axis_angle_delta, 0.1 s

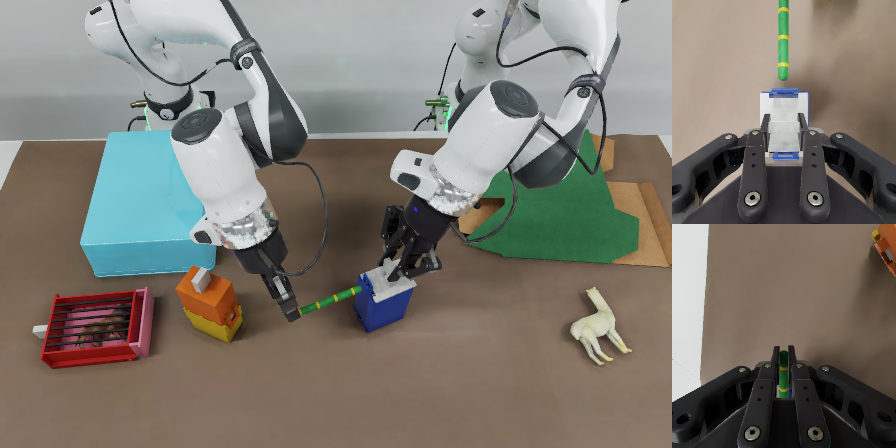R 687 -75 147, 33 29 -90, -84 -34 -42, 11. L 622 92 168, 16 -37 -91, -93 -38 -1, 31. Camera 1052 -30 889, -59 4 -81, 4 100 2

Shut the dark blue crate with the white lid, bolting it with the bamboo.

right position: -0.2 -0.1 0.1; rotation: -0.60 -0.02 -0.80 0.2; gripper: 0.0
left position: 0.1 -0.5 -0.4; rotation: -0.93 0.26 -0.25 1.6; gripper: 0.0
